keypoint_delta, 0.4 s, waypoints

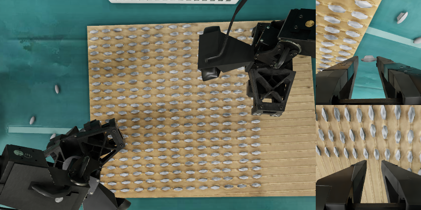R 164 628 71, 1 98 -21, 7 21 97, 12. L -164 635 -18, -16 92 36, -92 -1 -40, 17. Camera 686, -3 100 5, 100 3 0

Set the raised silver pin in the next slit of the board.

R414480490445451428460478422 L567488473550495538547495502
